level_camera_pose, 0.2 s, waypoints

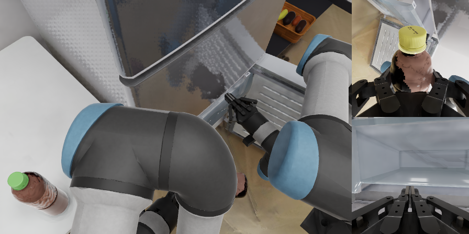R 188 905 542, -58 8 81, -81 1 -58, 1. L 41 786 208, 55 45 70, -5 -82 57, 61. Camera 757, 0 89 46, 100 0 0
R547726386442508581419501442001 L510697302555545570495418557061

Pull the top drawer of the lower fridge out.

R548727385442509581418499442000 L510697302555545570496418557022
